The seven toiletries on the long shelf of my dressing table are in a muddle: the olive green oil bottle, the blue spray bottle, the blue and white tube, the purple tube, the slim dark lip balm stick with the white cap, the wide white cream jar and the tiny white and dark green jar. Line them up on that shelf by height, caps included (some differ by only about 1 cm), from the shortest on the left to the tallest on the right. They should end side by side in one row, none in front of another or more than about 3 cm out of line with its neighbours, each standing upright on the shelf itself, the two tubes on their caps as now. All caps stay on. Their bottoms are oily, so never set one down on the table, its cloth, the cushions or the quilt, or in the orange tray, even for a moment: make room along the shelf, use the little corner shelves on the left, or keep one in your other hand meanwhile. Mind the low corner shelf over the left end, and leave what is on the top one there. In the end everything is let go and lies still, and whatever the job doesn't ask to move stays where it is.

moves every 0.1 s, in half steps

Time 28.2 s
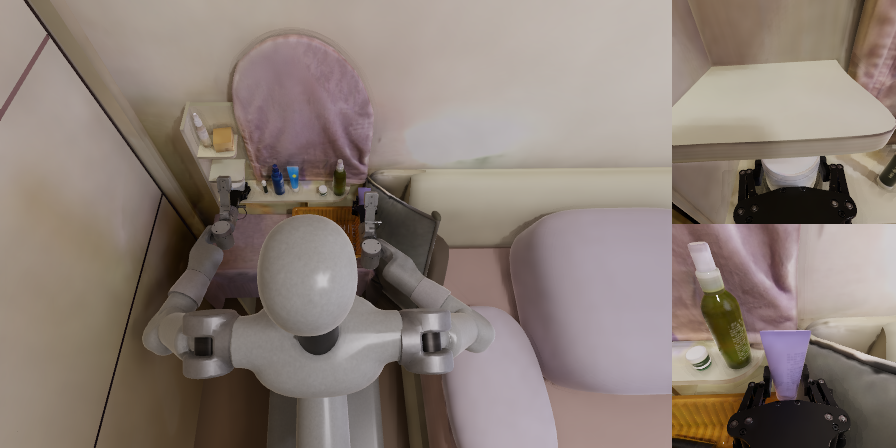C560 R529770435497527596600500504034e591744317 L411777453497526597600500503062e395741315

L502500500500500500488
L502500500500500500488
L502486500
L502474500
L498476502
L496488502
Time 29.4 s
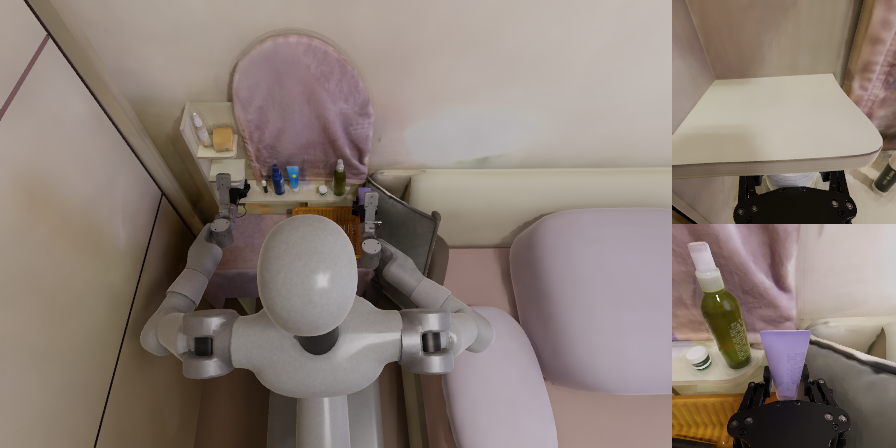C560 R529770435497527596600500504034e591744317 L411774453497526597600500503062e394741314

hold
hold
L512500495
L523502490
L539504483
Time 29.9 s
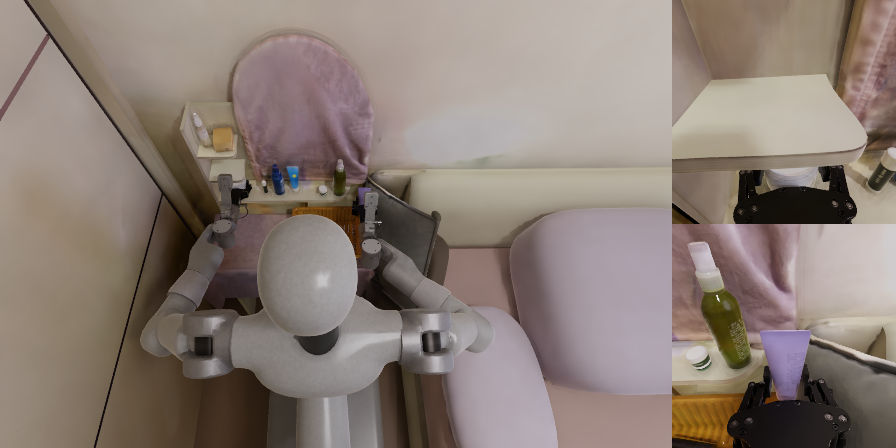C560 R529770435497527596600500504034e591744317 L414774452497526597600500504062e395741314

L548506479
L537504484
L531504488
L529502488
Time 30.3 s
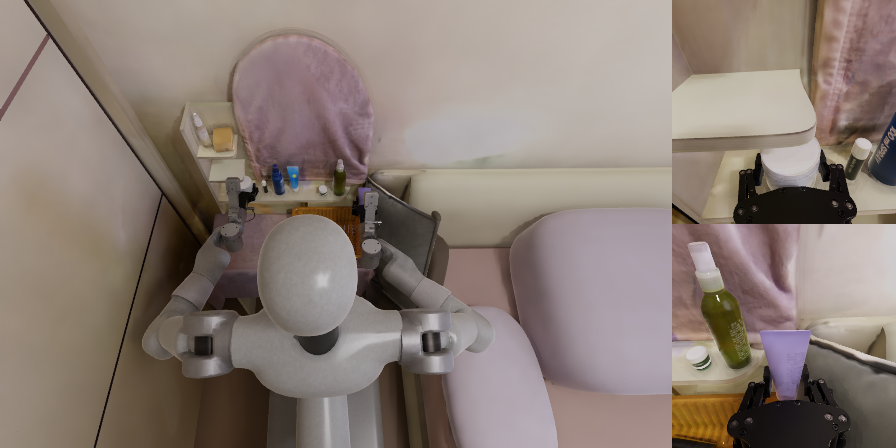C560 R529770435497527596600500504034e591744317 L420774449497526597600500503062e396743312

L531504486
L525504490
L514506499
L507508509
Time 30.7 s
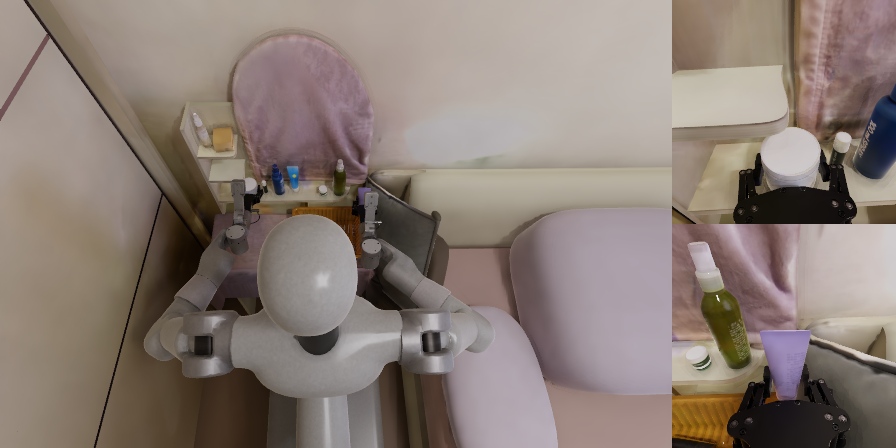C560 R529770435497527596600500504034e591744317 L424775448497526597600499503062e397744312

L503508512
L503506510
L504508506
L504508502
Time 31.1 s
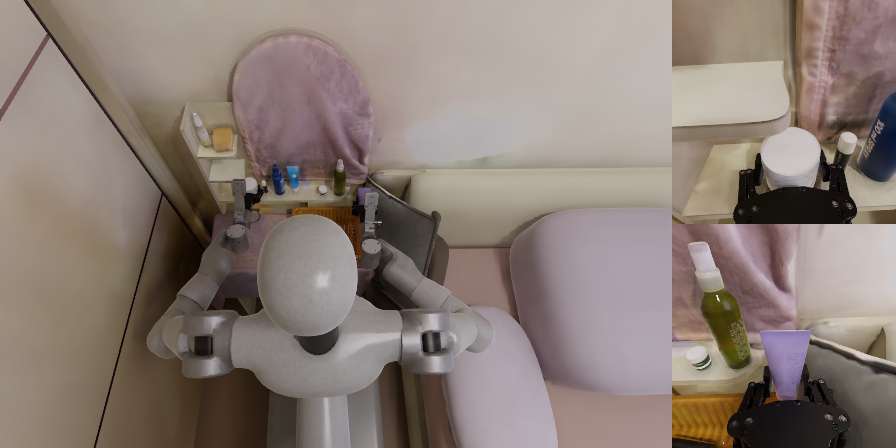C560 R529770435497527596600500504034e591744317 L424777450497526596600500503062e398744313

L504506502
L504502502
hold
L504500500500500500514
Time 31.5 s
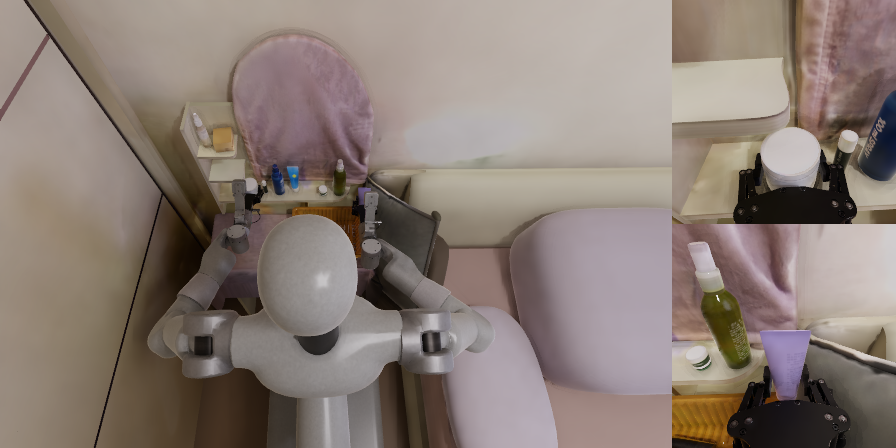C560 R529770435497527596600500504034e591744317 L424777450497526596600499503063e398744313

L504500500500500500509
L502500500500500500507
hold
hold
